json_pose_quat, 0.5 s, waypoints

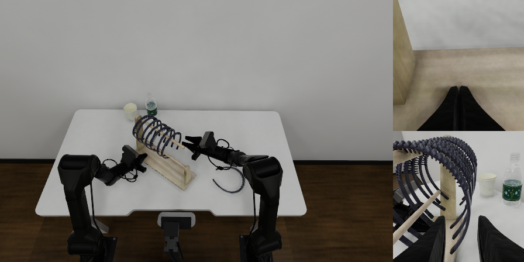R 408 -27 164, 44 89 -10, 89 -45 -13, 28. L 413 184 21, 71 -54 -45, -61 -79 0, 0. Camera -104 -50 982, 57 -2 -82, -1 -100 2
{"right": {"position": [0.408, -0.027, 0.164], "rotation": [0.391, -0.653, -0.352, -0.545], "gripper": 0.028}, "left": {"position": [0.413, 0.184, 0.021], "rotation": [0.166, 0.807, -0.275, 0.496], "gripper": 0.000}}

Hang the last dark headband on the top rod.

{"right": {"position": [0.378, -0.094, 0.167], "rotation": [0.399, -0.786, -0.134, -0.453]}, "left": {"position": [0.407, 0.188, 0.011], "rotation": [0.162, 0.818, -0.272, 0.480]}}
